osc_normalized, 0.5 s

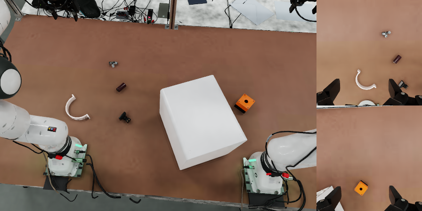R 541 -526 535, 9 -2 -100, -2 -100 2, 89. L 495 492 460, -5 2 -100, -1 -100 -2, 89. Camera -229 21 1134, 43 3 -90, 8 -100 1

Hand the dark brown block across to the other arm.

[0.000, 0.000, 0.000, 0.000, 0.000, 0.000, -1.00, -0.065, -0.160, -0.325, -0.007, -0.042, -0.127, -1.00]
